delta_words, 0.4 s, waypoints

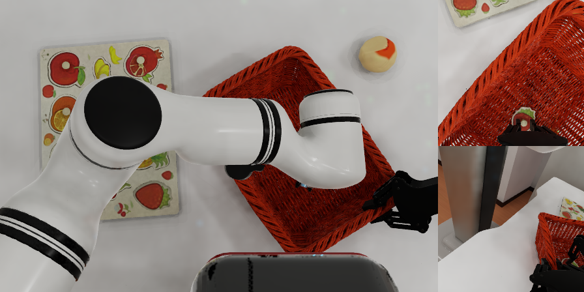R 214 771 34, -72 67 -19, -50 -31 81, 14. L 131 818 107, 14 99 -1, 30 -4 95, 20. Camera 851, -2 99 17, 100 2 0

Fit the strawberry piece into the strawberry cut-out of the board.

R right 0 tipaway 0 close 4 L down 4 near 1 tipaway 0 close 20
